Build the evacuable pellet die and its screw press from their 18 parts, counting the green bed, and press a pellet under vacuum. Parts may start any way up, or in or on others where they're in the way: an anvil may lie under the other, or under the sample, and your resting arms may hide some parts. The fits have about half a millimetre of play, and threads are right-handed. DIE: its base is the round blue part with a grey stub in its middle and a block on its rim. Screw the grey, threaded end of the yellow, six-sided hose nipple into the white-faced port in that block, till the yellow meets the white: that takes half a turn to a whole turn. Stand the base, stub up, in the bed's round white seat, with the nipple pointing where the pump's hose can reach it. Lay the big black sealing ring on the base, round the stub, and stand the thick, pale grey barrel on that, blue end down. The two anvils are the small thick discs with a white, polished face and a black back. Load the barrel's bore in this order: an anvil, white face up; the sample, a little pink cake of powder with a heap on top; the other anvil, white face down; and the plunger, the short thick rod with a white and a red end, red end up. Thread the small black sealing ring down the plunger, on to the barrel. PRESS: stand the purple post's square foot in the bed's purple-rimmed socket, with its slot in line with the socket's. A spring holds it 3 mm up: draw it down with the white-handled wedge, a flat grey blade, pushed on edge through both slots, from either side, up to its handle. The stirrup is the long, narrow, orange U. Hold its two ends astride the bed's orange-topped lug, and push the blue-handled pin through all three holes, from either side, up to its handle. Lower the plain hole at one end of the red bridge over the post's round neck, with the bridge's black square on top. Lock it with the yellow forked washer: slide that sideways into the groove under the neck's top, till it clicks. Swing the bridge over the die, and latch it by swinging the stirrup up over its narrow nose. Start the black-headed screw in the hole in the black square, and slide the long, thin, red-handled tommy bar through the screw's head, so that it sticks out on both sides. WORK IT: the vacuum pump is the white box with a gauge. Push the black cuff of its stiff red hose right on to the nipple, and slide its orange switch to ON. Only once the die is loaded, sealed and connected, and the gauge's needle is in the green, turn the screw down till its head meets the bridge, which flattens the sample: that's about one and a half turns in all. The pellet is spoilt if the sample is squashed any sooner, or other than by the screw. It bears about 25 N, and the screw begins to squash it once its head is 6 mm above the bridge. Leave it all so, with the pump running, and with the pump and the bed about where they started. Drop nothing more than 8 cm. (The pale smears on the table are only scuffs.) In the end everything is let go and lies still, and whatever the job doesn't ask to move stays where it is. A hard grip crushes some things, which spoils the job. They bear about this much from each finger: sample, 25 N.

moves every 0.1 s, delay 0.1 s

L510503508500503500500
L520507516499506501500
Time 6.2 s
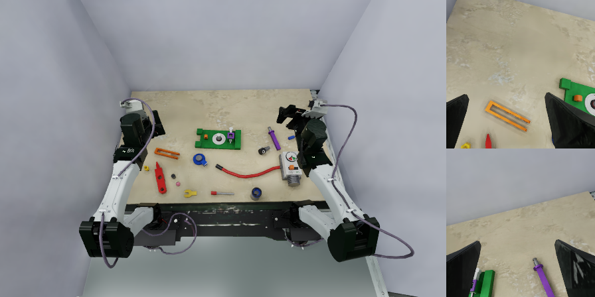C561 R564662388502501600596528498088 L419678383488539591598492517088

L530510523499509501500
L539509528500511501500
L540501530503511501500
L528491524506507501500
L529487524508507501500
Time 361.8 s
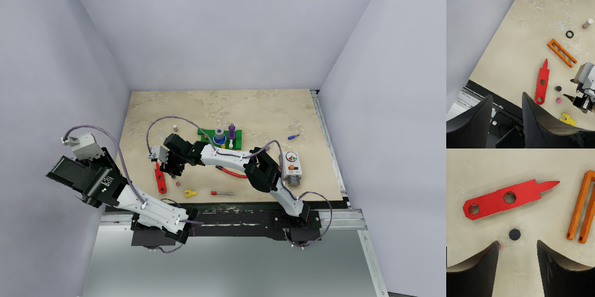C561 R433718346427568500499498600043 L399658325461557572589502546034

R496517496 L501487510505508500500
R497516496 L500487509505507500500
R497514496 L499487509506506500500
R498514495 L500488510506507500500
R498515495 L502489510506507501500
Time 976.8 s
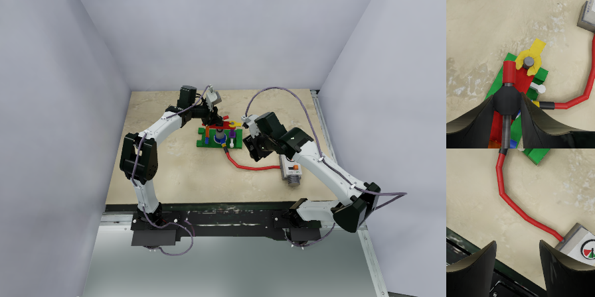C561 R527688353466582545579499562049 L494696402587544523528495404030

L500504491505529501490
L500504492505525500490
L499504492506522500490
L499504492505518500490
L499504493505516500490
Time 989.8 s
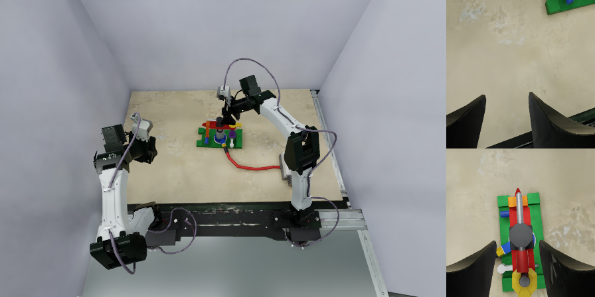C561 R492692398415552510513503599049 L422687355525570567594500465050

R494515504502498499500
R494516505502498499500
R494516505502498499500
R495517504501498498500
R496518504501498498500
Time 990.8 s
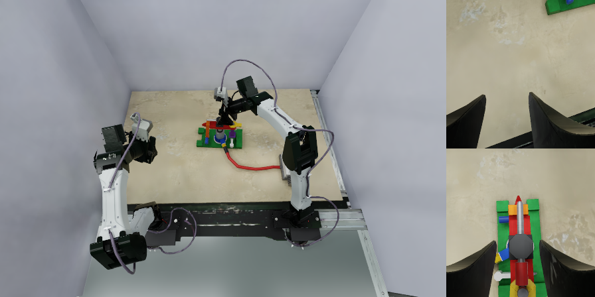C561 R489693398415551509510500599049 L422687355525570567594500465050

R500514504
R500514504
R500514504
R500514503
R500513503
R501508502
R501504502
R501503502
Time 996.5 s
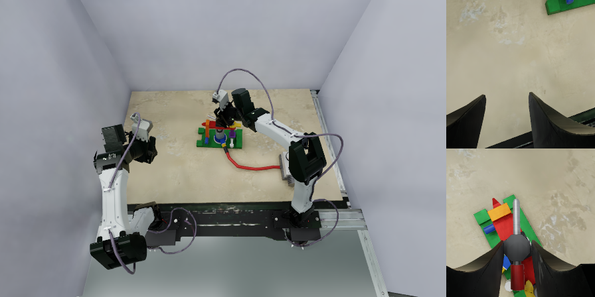C561 R488696400431552551558497582030 L422687355525570567594500465050

R506502502500532501490
R507502502500532501490
R507502500500531501490
R507502500500532501490
R507502500500532502490
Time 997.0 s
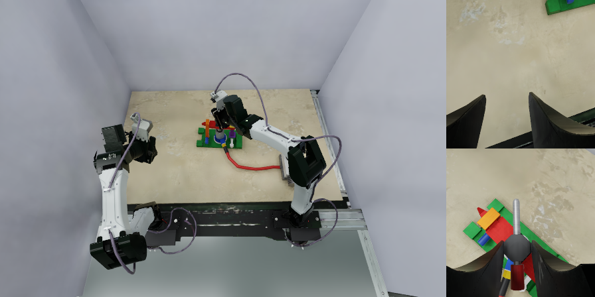C561 R489696402452552571582496557030 L422687355525570567594500465050

R507502500500532502490
R507502500500532501490
R507502502500532501490
R507502501500532501490
R507503499500531501490
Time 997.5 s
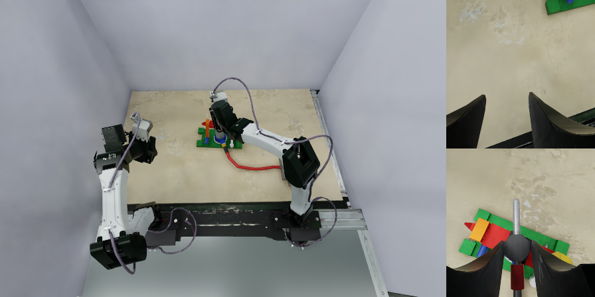C561 R490696402480551584597496526030 L422687355525570567594500465050

R507502499500532501490
R507503498500531501490
R507503498501530501490
R507502498502526501490
R506502497502523500490
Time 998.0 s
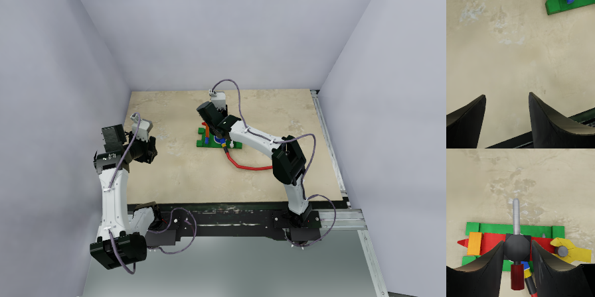C561 R491696402508551585600496493030 L422687355525570567594500465050

R506502497502519500490
R506502497502517500490
R505502497502513500490
R505502497502511500490
R504502498501509500490
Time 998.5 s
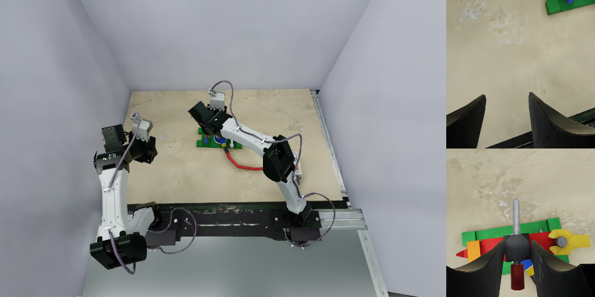C561 R491696402522551583597496477030 L422687355525570567594500465050

R504502498501508500490
R504502499501507500490
R504502498502506500490
R503502498502505499490
R503502498501504499490
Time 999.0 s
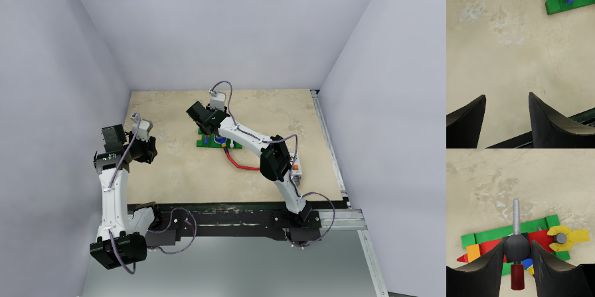C561 R492696402526551582596497472030 L422687355525570567594500465050

R503502499501503498490
R503502499501503499490
R502502499501502499490
R502502499
R502502499
R502502499
R502502499
R502502499
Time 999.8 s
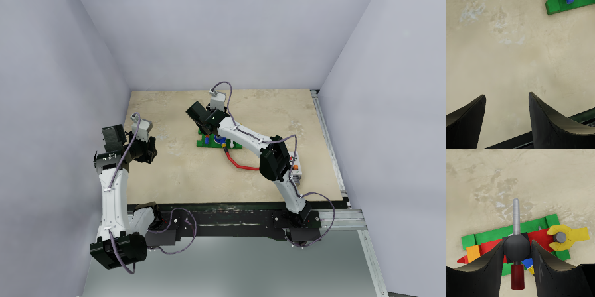C561 R492696402527551582596497471030 L422687355525570567594500465050

R502502499
R502502499
R502502500
R501501500500500499520
R501500499500500500520
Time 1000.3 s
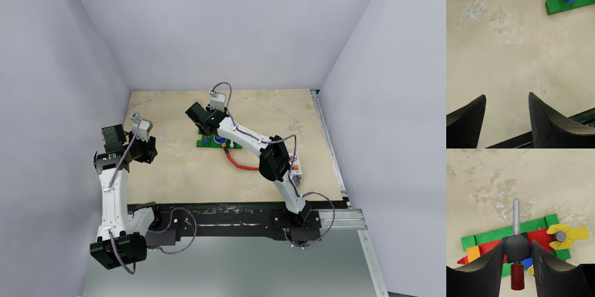C561 R492696402528550582595498470030 L422687355525570567594500465050

R501500499500500500520
hold
R501498499
R501498499
R501498499
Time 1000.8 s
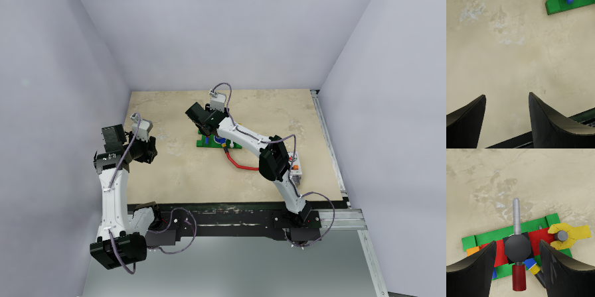C561 R492696402528550582595498469049 L422687355525570567594500465050

R502498499
R502498499
R501498499
R501498499
R501498499
R501498499
R501498499
R501498499
R499487493500497499500 L511500506501500499500
R496476486500495500500 L523500512502500499500
R503468484499494500500 L535500519504499499500
R510459485498494500500 L538500524505497499500
R519450488497494501500 L535498529506493499500
R518456492498495502500 L520497526505491499500
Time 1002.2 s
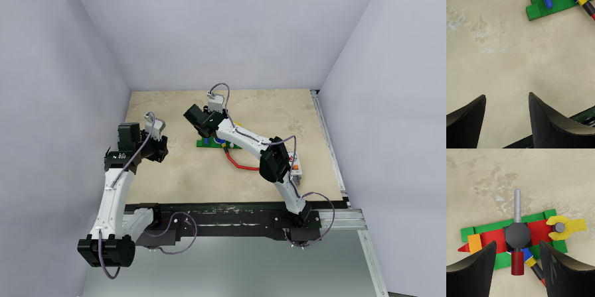C561 R491693397525552582596494474049 L437688358531569566591499458050

R527461497496495502500 L520497527506490499500
R537467502493495502500 L523497527507490498500
R548472505491495501500 L533497529508492498500
R542476504492496501500 L527498525506494498500
R540478501492495501500 L525496527507492498500
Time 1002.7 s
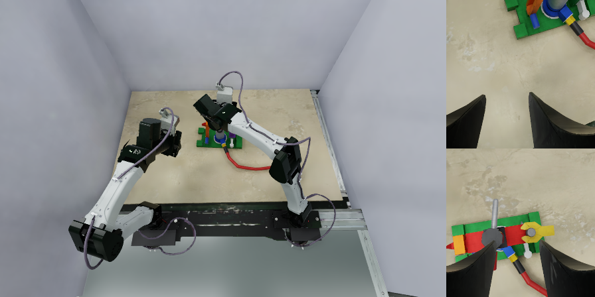C561 R504684398524558578597492476049 L449689365530566568592499460050

R539481498492493501500 L526494529508492498500
R542484495490492500500 L536492530509494497500
R536483496492493501500 L529490527509494497500
R538480496493493502500 L529485529510493496500
R539484492493492502500 L531479532512493496500
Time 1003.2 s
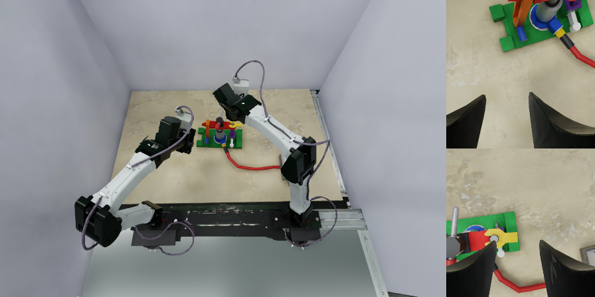C561 R518681399522565573597489480049 L459693370528566570593500462050

R543486488492490502500 L540478535512494495500
R534485490494491503500 L533480530511494496500
R535483490495491504500 L531481529511494495500
R534485487496490504500 L531480529511494495500
R538489483494489504500 L538479532512494495500
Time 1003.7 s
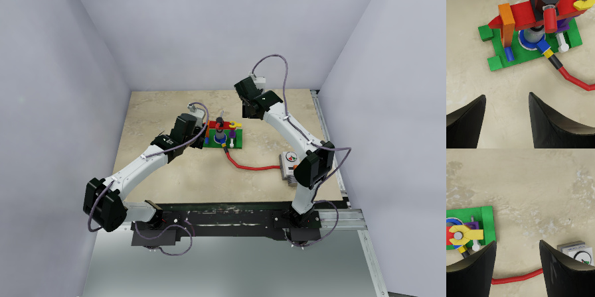C561 R533680395518572567598487488049 L471693377528562573593501463050

R529487486497490504500 L532480528510495495500
R529484486498490505500 L528481525510495495500
R529487482498488505500 L524481523510494495500
R533491478497487506500 L527480525510495495500
R527489483499489505500 L524482521509495495500
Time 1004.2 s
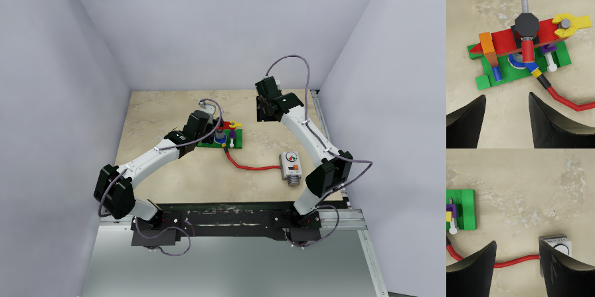C561 R547680388511578562599489496049 L481693383528558576593502464050

R525488481501488506500 L519484521508496496500
R523490478501486506500 L514485520508495496500
R526494473500485506500 L515485522507496496500
R522490481502488506500 L514486519507496496500
R518491479504486506500 L512486518507496496500
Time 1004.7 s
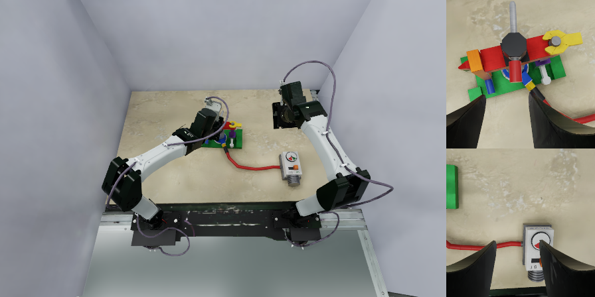C561 R561679379503580559600493503049 L486694388528557578594502465050

R515495474504484506500 L510487517507496496500
R518499467504483506500 L510487518506496495500
R514493478506486506500 L509486517506497496500
R510494477509485506500 L508487517506497496500
R505498476509483505500 L507486517506497496500
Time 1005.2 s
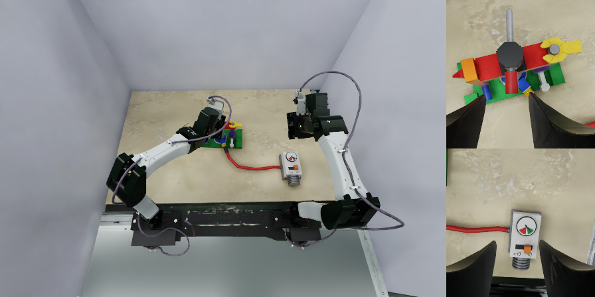C561 R570679368494580560599497513049 L488695390527556578594502466050

R503502478508484505500 L506486517506497496500
R503499484510486504500 L507487517506497496500
R499499489510486504500 L506487516506497496500
R497502492509487504500 L506486515506497496500
R497500495509489503500 L506485515506497496500
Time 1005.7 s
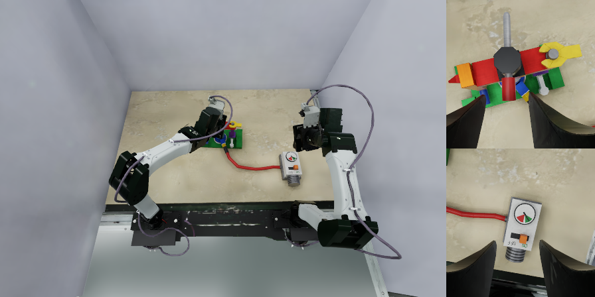C561 R573685358485578561597500523049 L489696391528555579594501466050

R496498499510490503500 L505485515506497496500
R495497501510491503500 L505485515505497496500
R496497502510492503500 L504485514505497496500
R496496503510492502500 L504485513505497496500
R496494504510493502500 L504485511505498497500
